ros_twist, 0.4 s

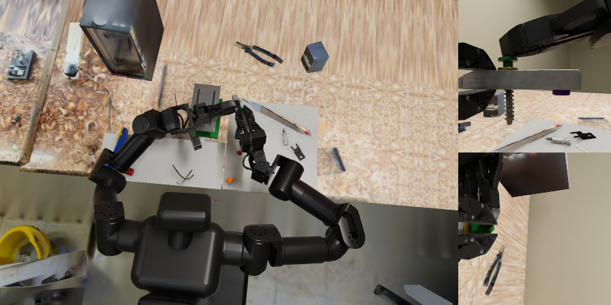R 487 -132 251, 92 34 -21, 33 -94 -7, 13. L 520 -108 205, 39 -92 -5, 0 6 -100, 26. Camera -20 -146 1445, 28 3 -96, 13 -99 0

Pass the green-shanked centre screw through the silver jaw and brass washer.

right_twist: {linear: {x: 0.001, y: 0.001, z: -0.016}, angular: {x: 0.00, y: 0.00, z: 0.00}}
right_gripper: {position: 0.000}
left_twist: {linear: {x: 0.001, y: 0.000, z: -0.001}, angular: {x: 0.00, y: 0.00, z: 0.00}}
left_gripper: {position: 0.000}
